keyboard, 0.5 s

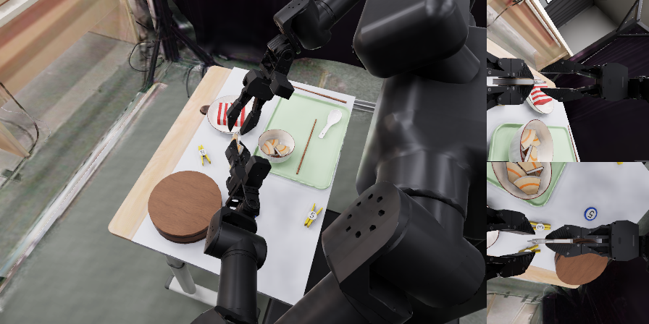R -20 753 653, -44 84 -33, -87 -48 -6, 34. L -23 773 601, -17 20 97, 88 47 6, 9. Camera 909, 0 82 58, 100 0 0

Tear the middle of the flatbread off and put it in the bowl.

R> a9 f17 s12 x34 L> r1 x9
